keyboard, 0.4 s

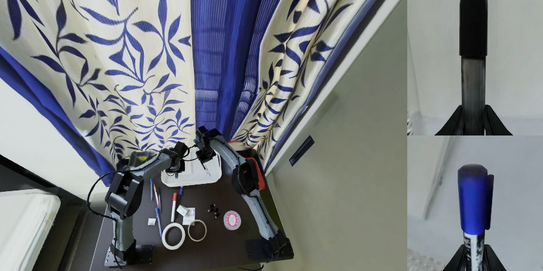R -4 833 475, -21 98 -3, 83 20 52, 15. L -159 854 435, -7 96 26, 99 4 10, 17. Camera 901, 0 78 63, 100 0 0

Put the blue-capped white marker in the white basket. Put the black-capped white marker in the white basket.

R> d1 f7 z19 L> f9 z20
